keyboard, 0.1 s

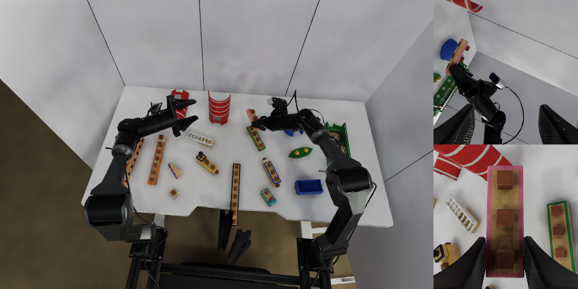R 168 851 575, -62 68 38, 78 54 31, 31. L -76 697 527, 85 16 51, -6 -91 40, 55. Camera 993, 1 87 49, 100 -1 0

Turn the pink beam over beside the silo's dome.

R> d22 f16 s1 i2 q3 l6 x31
